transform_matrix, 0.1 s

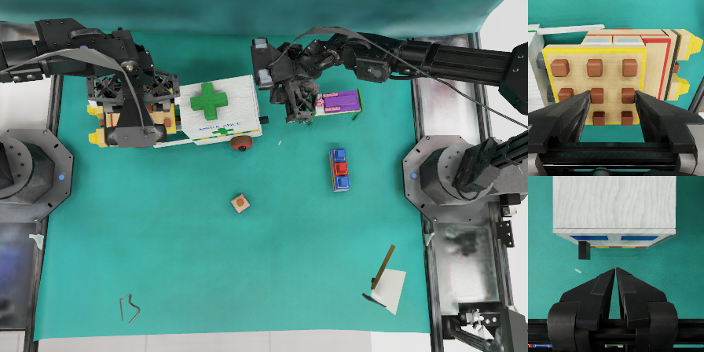R 151 -71 113, -5 42 -91, 99 14 1, 0. L 115 197 149, -2 18 -98, -14 97 18, 45. Camera -145 -12 826, 18 -5 -98, 0 -100 5
right matrix: -0.130 0.990 -0.047 0.151 0.899 0.138 0.416 -0.071 0.419 0.012 -0.908 0.113; gripper: 0.000
left matrix: -0.990 -0.136 -0.023 0.115 -0.138 0.974 0.181 0.197 -0.002 0.182 -0.983 0.149; gripper: 0.045

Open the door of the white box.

right matrix: -0.124 0.990 -0.061 0.150 0.911 0.138 0.389 -0.073 0.393 -0.007 -0.919 0.100
left matrix: -0.991 -0.130 -0.023 0.115 -0.132 0.976 0.171 0.194 0.001 0.172 -0.985 0.148; gripper: 0.000
